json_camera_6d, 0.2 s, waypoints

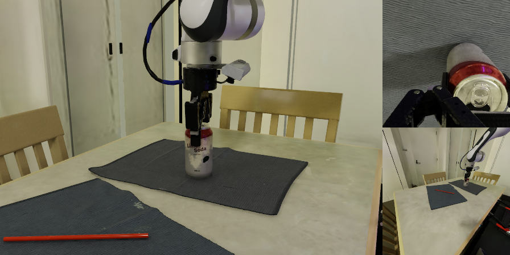R 19 26 841, 0 97 25, -28 24 -93, 63. Camera 326, 0 -97 -25
{"arm": {"position": [0.019, 0.026, 0.841], "rotation": [0.959, 0.070, -0.275, -0.284, 0.236, -0.929], "gripper": 0.063}}

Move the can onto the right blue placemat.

{"arm": {"position": [0.020, 0.028, 0.842], "rotation": [0.959, 0.071, -0.275, -0.284, 0.237, -0.929], "gripper": 0.088}}
